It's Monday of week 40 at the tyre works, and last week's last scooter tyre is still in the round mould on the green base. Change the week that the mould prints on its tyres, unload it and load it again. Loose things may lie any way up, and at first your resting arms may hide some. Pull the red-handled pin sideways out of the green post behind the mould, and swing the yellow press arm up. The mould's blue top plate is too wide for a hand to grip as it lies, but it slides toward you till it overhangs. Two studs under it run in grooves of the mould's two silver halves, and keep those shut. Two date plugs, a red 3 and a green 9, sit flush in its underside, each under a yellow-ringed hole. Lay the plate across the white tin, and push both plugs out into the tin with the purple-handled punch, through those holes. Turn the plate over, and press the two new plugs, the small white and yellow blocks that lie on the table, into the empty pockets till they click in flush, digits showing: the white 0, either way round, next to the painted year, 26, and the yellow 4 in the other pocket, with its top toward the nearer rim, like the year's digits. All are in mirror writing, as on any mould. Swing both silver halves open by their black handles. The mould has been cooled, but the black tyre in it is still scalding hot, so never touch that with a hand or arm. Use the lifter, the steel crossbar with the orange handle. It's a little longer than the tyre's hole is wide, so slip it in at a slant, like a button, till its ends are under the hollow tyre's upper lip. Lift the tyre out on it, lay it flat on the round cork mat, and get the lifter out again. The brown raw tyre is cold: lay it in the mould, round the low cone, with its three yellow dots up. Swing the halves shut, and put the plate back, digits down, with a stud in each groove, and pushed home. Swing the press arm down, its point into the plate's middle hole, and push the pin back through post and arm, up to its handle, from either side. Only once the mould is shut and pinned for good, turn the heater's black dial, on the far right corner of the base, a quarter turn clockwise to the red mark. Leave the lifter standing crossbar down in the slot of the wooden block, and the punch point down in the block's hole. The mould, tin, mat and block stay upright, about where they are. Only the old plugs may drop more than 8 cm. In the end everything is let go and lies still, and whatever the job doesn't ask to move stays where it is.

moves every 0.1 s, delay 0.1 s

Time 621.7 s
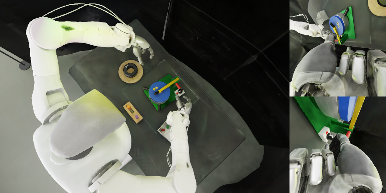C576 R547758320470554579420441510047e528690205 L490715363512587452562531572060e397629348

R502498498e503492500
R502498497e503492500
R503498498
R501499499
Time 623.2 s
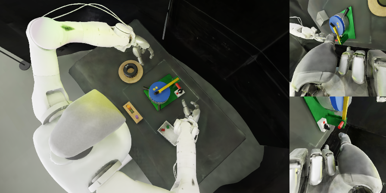C576 R556740304470554579420441509062e528678189 L490715363512587452562531572060e397629348

R513477479500500500505e496483481
R509483485500500500505e497485487
R508486489
R503493494
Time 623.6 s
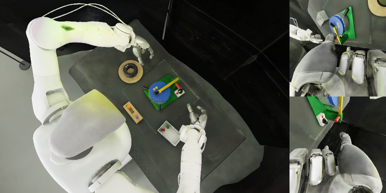C576 R560732297470554579420441509068e526673182 L490715363512587452562531572060e397629348

R501498498
hold
hold
hold
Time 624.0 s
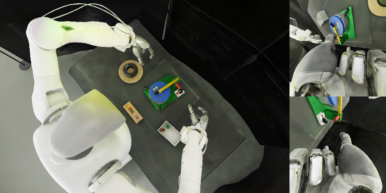C576 R560732297470554579420441509068e526673181 L490715363512587452562531572060e397629348

hold
hold
hold
hold
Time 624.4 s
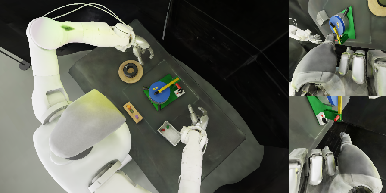C576 R560732297470554579420441509068e526672181 L490715363512587452562531572060e397629348

hold
hold
hold
hold
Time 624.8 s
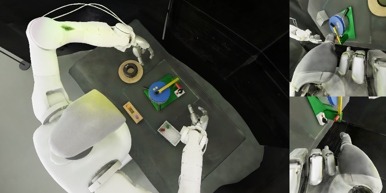C576 R560732297470554579420441509068e526672181 L490715363512587452562531572060e397629348

hold
hold
hold
hold
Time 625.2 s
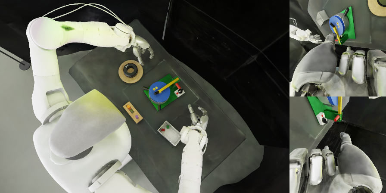C576 R560732297470554579420441509068e526672181 L490715363512587452562531572060e397629348

done
